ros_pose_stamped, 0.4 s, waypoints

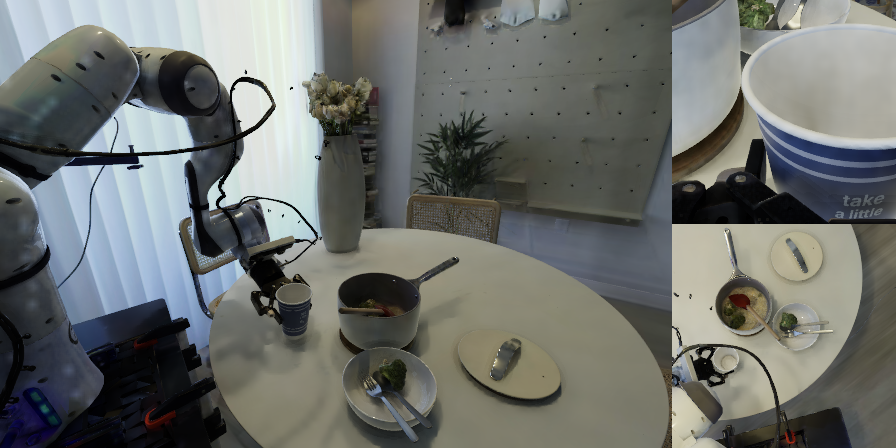R 452 20 74, 8 -92 -37, -100 -9 0, 77. Camera 158 -586 559, 53 77 -35, 82 -58 -2
pose: {position: {x: 0.4524, y: 0.0196, z: 0.0740}, orientation: {x: 0.610, y: -0.561, z: 0.413, w: 0.378}}
gripper: {position: 0.0766}

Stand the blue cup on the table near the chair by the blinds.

pose: {position: {x: 0.4436, y: 0.0159, z: 0.0840}, orientation: {x: 0.610, y: -0.560, z: 0.411, w: 0.380}}
gripper: {position: 0.0767}
